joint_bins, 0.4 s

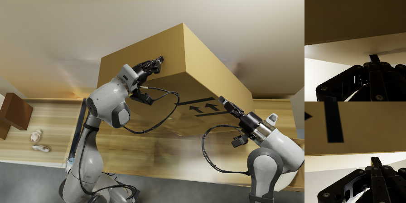R joints 10 -27 -2 -104 73 125 -15, 487 -75 822, 48 87 -9, -47 35 81, 0. L joints -18 -26 7 -92 -18 144 -12, 531 205 911, 91 -37 -19, 22 82 -53, 0. Camera 22 -5 1626, 40 21 -89, 37 -93 -6

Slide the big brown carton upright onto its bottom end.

129 151 133 163 122 133 128 1 128 128 128 128 128 128 128 0
